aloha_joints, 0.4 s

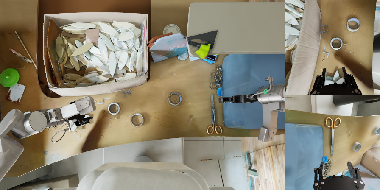R joints 101 93 -123 -108 -70 -62 1, 289 -320 99, 7 45 -89, -6 89 44, 68. L joints 39 63 -10 -134 -7 37 -49, 250 208 74, 20 -45 -87, -95 -31 -6, 45. Camera 152 1 988, 17 0 -98, 0 -100 0
[0.688, 1.106, -0.172, -2.345, -0.118, 0.652, -0.859, 0.64, 1.768, 1.631, -2.149, -1.892, -1.219, -1.075, 0.017, 0.96]

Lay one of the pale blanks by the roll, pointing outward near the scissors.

[0.332, 1.260, 0.199, -2.367, 0.033, 0.718, -0.940, 0.63, 1.780, 1.643, -2.137, -1.839, -1.317, -1.124, -0.127, 1.00]
